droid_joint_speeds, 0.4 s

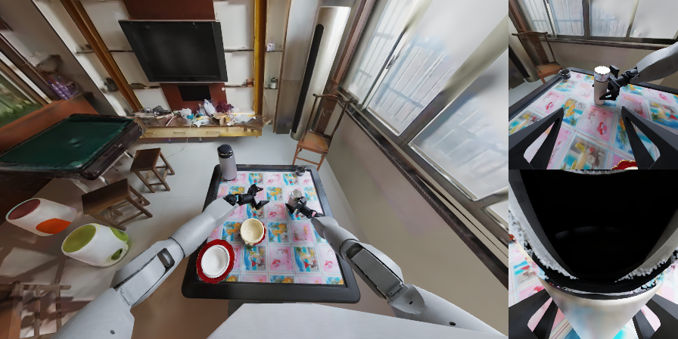R joints -26 -18 41 23 -38 40 40, 650 -198 86, 73 67 -16, 67 -74 0, 89. L joints 26 30 -55 -69 32 -10 35, 600 -1 240, 34 -91 -26, -94 -35 0, 90. Torso joints -90. Base. Camera 156 60 985, 66 0 -75, 0 -100 0

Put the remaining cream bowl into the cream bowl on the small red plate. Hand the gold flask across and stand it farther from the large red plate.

[0.46, -0.47, -0.10, 0.93, 0.06, -0.33, -0.24, 0.00, 0.00, 0.00, 0.00, 0.00, 0.00, 0.00, 0.00, 0.00, 0.000, 0.000, 0.000, -0.003]
